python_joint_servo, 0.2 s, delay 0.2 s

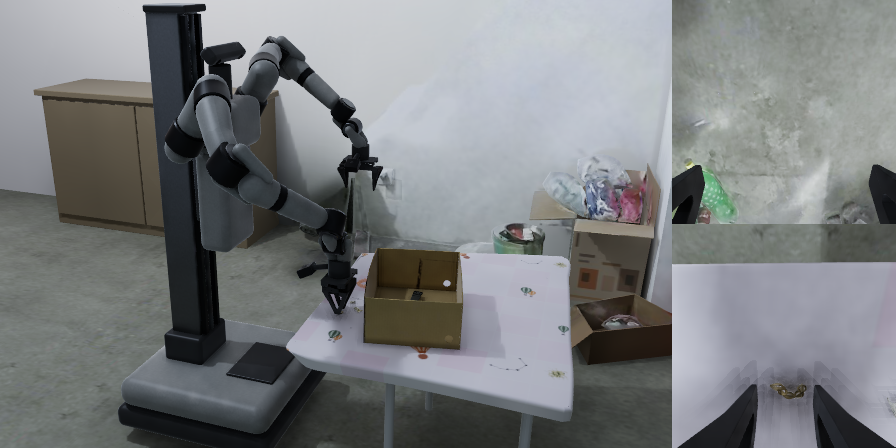R joints -54 42 -79 -89 -56 -36 -49, 374 -143 19, 1 -1 -100, 1 100 -1, 31. L joints -60 107 -80 -121 -4 5 -53, 247 410 172, 0 0 -100, -100 -2 0, 89. Camera 917 -1654 830, -32 88 -34, 94 34 0
right.servo_j([-0.941, 0.739, -1.380, -1.556, -0.975, -0.634, -0.856])
right.gripper.move(0.031)
left.servo_j([-1.051, 1.862, -1.398, -2.115, -0.077, 0.093, -0.926])
left.gripper.move(0.089)

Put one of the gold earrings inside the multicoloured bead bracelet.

right.servo_j([-0.937, 0.733, -1.373, -1.549, -0.982, -0.640, -0.844])
right.gripper.move(0.032)
